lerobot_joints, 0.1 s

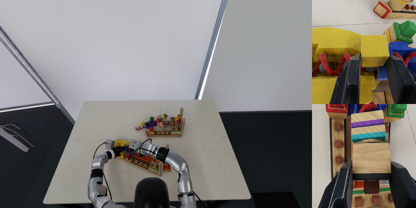R joints -115 -20 76 30 79 71 13, 343 60 153, 34 28 -90, 90 -37 22, 31. L joints -53 52 -23 43 -58 38 -42, 410 192 82, 65 -60 -46, -41 -79 46, 25. Camera -64 -9 1015, 67 -3 -74, -4 -100 0
{"right_j1.pos": -114.9, "right_j2.pos": -19.9, "right_j3.pos": 76.4, "right_j4.pos": 29.6, "right_j5.pos": 78.6, "right_j6.pos": 71.3, "right_j7.pos": 12.7, "right_grip.pos": 38, "left_j1.pos": -52.7, "left_j2.pos": 51.6, "left_j3.pos": -22.7, "left_j4.pos": 42.9, "left_j5.pos": -58.3, "left_j6.pos": 38.1, "left_j7.pos": -41.6, "left_grip.pos": 30}

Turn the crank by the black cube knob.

{"right_j1.pos": -115.5, "right_j2.pos": -19.2, "right_j3.pos": 78.6, "right_j4.pos": 31.3, "right_j5.pos": 76.1, "right_j6.pos": 70.0, "right_j7.pos": 16.5, "right_grip.pos": 23, "left_j1.pos": -52.3, "left_j2.pos": 51.2, "left_j3.pos": -23.7, "left_j4.pos": 43.5, "left_j5.pos": -58.0, "left_j6.pos": 38.6, "left_j7.pos": -42.9, "left_grip.pos": 11}
